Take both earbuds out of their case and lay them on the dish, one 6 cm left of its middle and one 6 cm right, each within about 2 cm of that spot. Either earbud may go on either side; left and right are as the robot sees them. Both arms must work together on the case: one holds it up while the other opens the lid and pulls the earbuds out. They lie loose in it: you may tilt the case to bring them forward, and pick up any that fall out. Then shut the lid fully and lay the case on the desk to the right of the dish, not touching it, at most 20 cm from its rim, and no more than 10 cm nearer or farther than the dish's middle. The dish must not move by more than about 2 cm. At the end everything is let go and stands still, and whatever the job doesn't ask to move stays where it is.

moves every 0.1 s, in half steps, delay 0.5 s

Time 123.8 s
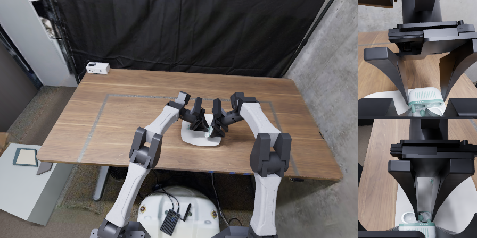C552 R546685379428569510515502599059 L544687382593532481480502402020

L502492499500502497505
L502492499
L503494500
L504494499
L503496500
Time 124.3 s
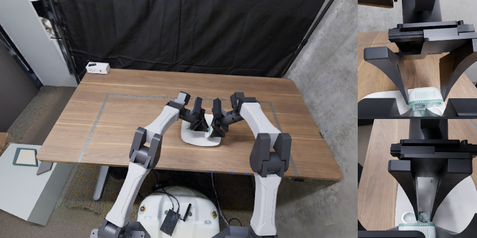C552 R546685379428569510515502599059 L544687382593532481480502402019

hold
hold
L503498500
hold
hold
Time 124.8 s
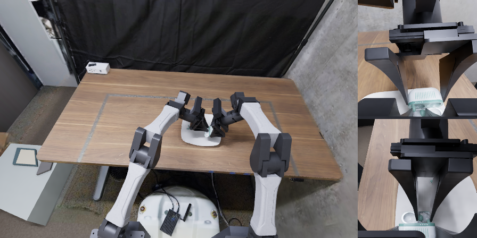C552 R546685379428568510515502599059 L544686382593532481480501402019

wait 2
R504502502
R508502504500502500490 L502500499
R511502504 L502500499
R511502504 L502502499499500498500
R511502504500502500490 L502500499
R512502503 L503498498499502496500
R511502504 L502500496
R508502504 L500504497
R507504502 L499506496
